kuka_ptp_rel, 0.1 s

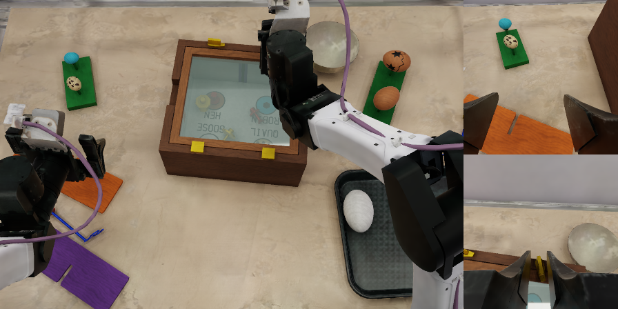R joints 30 117 78 24 26 7, 540 -85 146, 96 4 -26, 4 -100 1, 22. L joints 1 80 16 49 8 2, 362 290 95, 96 -11 -26, -12 -99 0, 90. Camera 0 2 855, 40 0 -92, -1 -100 0

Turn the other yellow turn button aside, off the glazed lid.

R: PTP_REL {A1 -0.86, A2 -0.18, A3 -1.02, A4 1.07, A5 -3.27, A6 -0.86}
R: GRIP(22.0)
